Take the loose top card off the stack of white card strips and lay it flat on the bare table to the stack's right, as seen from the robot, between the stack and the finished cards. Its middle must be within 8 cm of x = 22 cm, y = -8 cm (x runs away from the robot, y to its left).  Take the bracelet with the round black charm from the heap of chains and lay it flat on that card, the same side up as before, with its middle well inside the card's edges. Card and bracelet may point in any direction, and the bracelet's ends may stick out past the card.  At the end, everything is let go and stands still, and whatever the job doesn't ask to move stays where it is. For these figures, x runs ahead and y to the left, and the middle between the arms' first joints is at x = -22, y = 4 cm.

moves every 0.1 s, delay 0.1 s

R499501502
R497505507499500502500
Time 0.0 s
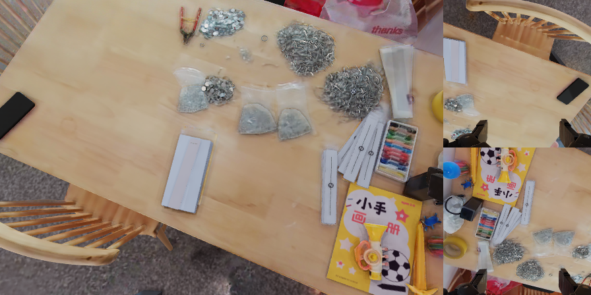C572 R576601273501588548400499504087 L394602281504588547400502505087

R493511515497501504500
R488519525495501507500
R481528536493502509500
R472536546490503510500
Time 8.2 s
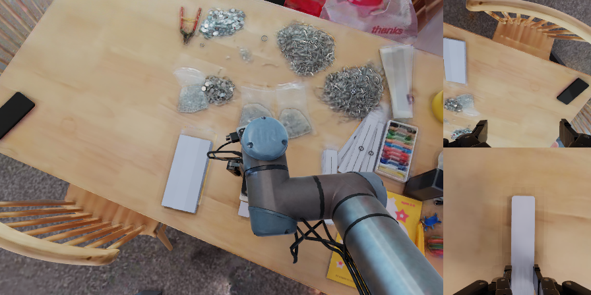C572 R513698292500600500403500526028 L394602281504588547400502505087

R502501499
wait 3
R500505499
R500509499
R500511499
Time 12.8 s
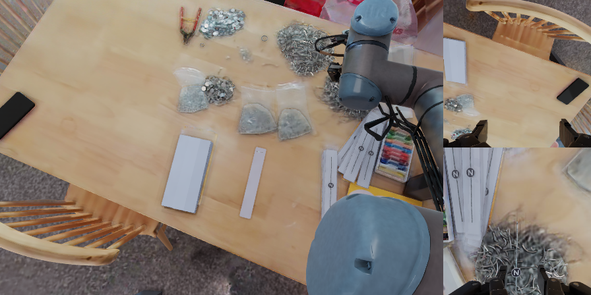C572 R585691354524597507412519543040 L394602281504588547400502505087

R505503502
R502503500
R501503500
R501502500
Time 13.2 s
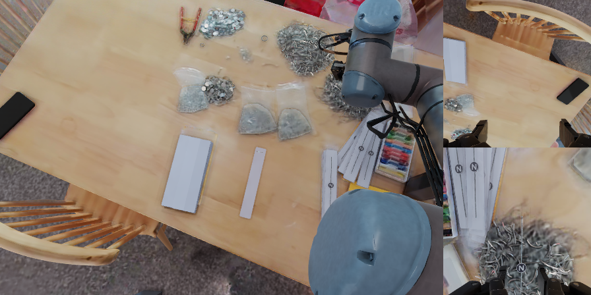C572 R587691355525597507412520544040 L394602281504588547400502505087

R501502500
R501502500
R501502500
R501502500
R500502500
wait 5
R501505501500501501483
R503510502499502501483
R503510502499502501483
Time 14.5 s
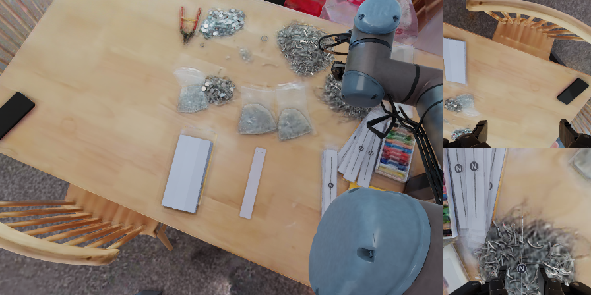C572 R587692355525597506412520544040 L394602281504588547400502505087

R504513502
R505514502499501501492
R504513502
R504512502
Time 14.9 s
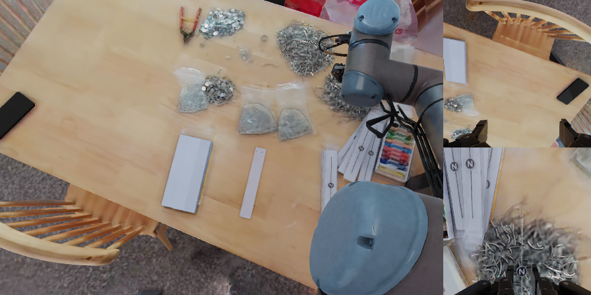C572 R588695356524597505413519545023 L394602281504588547400502505087

R503511501
R503509501
R503507501
R502506500
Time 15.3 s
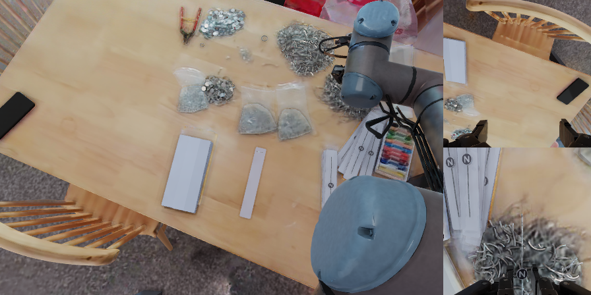C572 R588697356524597505413519545023 L394602281504588547400502505087

R501505500
R501504500
R501504500
R501503500
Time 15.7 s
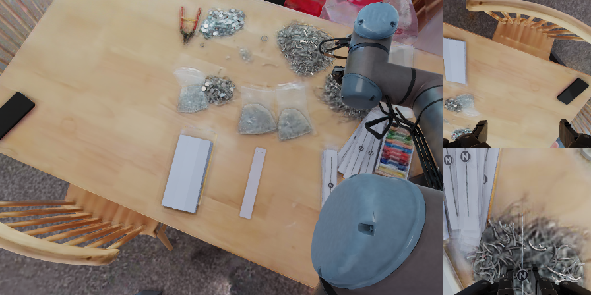C572 R589698356524597505413519545023 L394602281504588547400502505087

R501502500
R500502499500501501476
R500501499500501501476
R500501499500501501476
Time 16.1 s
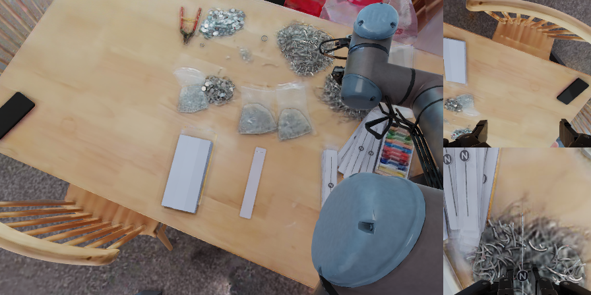C572 R589699356524597505413519545023 L394602281504588547400502505087

hold
R500501499500500500485
R500501500500500500486
R500497500500500500486
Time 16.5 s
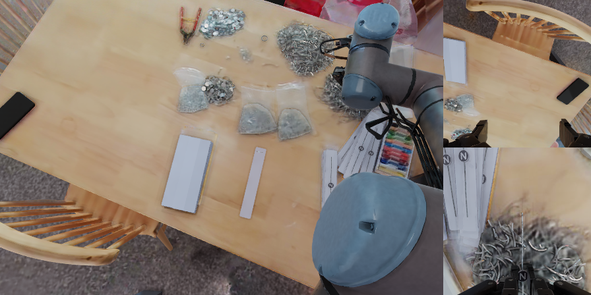C572 R589699356523597505413519546013 L394602281504588547400502505087

R500494500500500500486
R500489500
R500484500
R500479500
R500477501
R500481501
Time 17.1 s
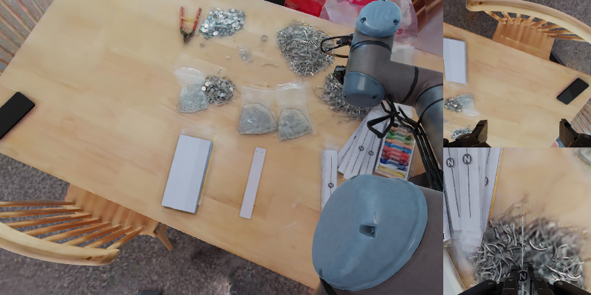C572 R589696356523597504413519546013 L394602281504588547400502505087

R500486501
R500490501
R500493501
R500494501
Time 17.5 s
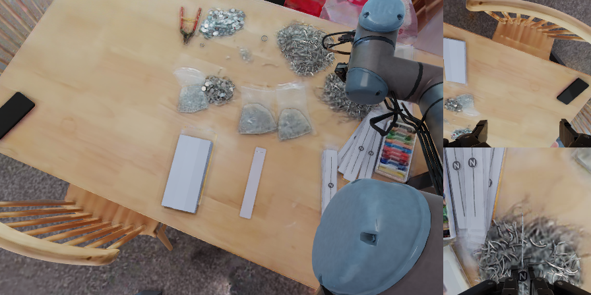C572 R589694356523597504413519546013 L394602281504588547400502505087

R500496501
R500497501
hold
hold
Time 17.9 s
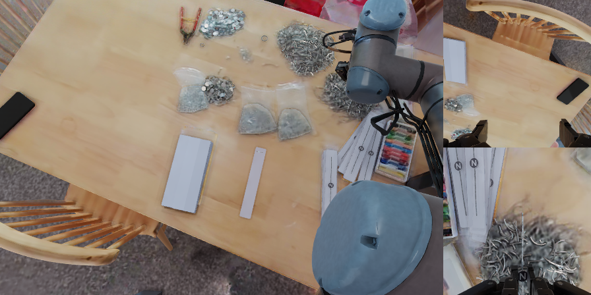C572 R589693356523597505413519546013 L394602281504588547400502505087

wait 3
R493501497
R472501488501498501490
R442501474501496503490
R409502455502494506490
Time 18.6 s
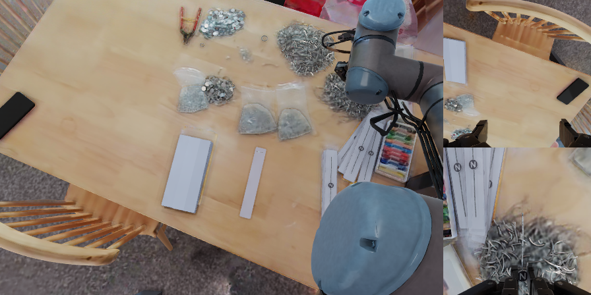C572 R585692355523597505413518545013 L394602281504588547400502505087

R380503434502492508490
R400503442501494507490
R388505425501493508490
R418505442501495506490
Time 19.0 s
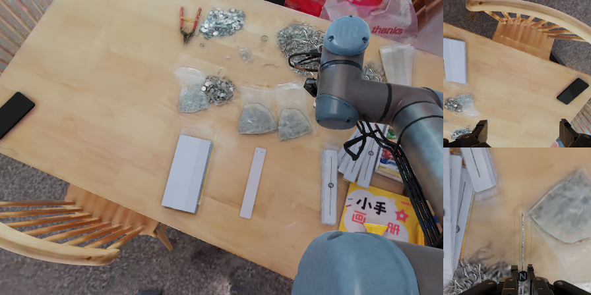C572 R563693343517598508410513541013 L394602281504588547400502505087

R405507423501493507490
R398510405500492508490
R417509419500494506490
R415511406499493507490
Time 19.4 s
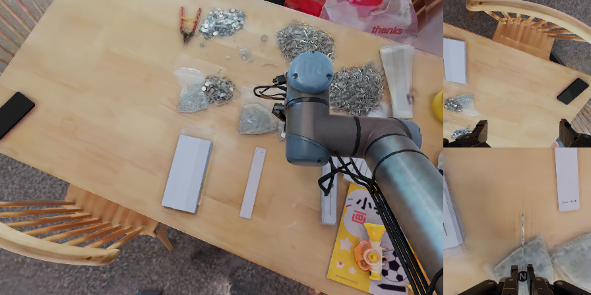C572 R541694325511599509407507536013 L394602281504588547400502505087

R422512403499493507490
R429512404499494507490
R444511419499495505490
R463508443499496504490
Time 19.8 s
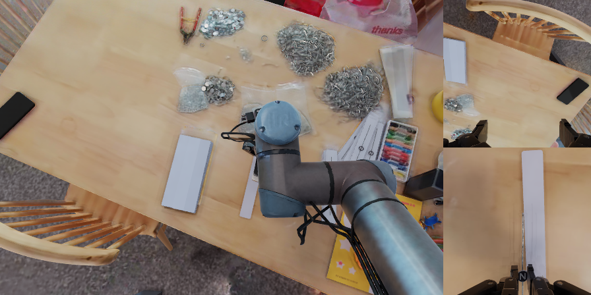C572 R520697300504600509405502530013 L394602281504588547400502505087

R478505465500498502490
R489503481
R494502491
R497501495
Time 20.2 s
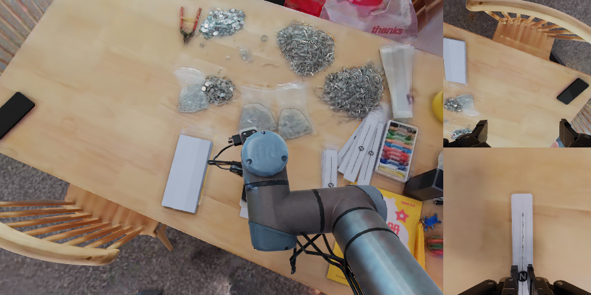C572 R515698292503600509404500529013 L394602281504588547400502505087

R499501498
R499501498
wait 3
R499506499
R499512499499501500490
R500514500
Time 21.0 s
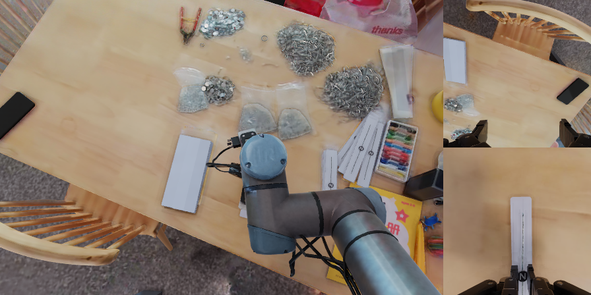C572 R514698292503600509404500529013 L394602281504588547400502505087

R500515499
R500512499
R500510499
R500507499499500500515
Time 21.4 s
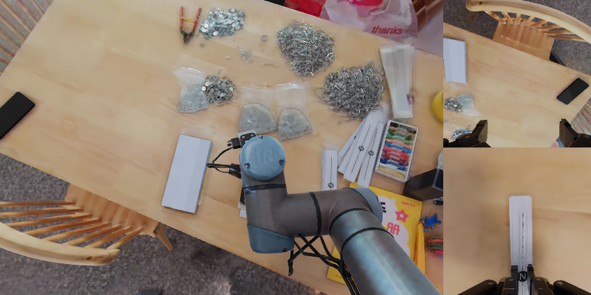C572 R514701292503600509404500530013 L394602281504588547400502505087

R500505500499500500515
R500504500499500500515
R500503500500500500515
R500499500500500500513
